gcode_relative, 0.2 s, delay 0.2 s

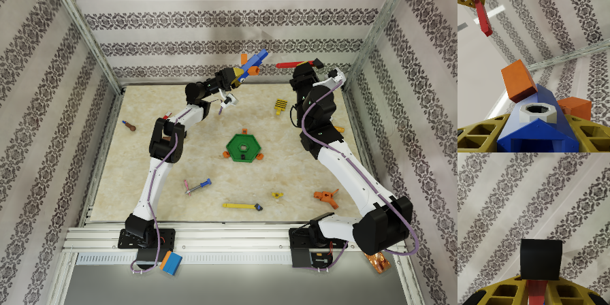R 405 -224 438, 99 -9 13, 6 -56 -82, 12. L 530 -41 301, 10 -90 42, 50 -32 -80, 38. Camera -173 -11 966, 49 2 -87, 0 -100 -2

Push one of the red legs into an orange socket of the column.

T1 G91 G1 X0.2 Y-0.5 Z-1.0 A0.2 B0.1 C0.0 S0.0
T2 G91 G1 X-0.2 Y-0.8 Z0.0 A0.0 B0.0 C0.0 S0.0
